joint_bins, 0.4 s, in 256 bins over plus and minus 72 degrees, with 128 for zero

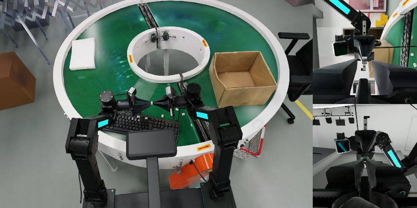R joints 12 110 58 50 -80 -4, 373 -13 221, 0 100 0, -100 0 0, 4. L joints -8 111 57 58 81 -94, 370 22 222, 1 -100 0, 0 0 -100, 25. Camera -143 -8 961, 57 -1 -82, -6 -100 -3

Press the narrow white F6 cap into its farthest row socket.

128 128 128 128 128 128 0 128 128 128 127 128 128 75
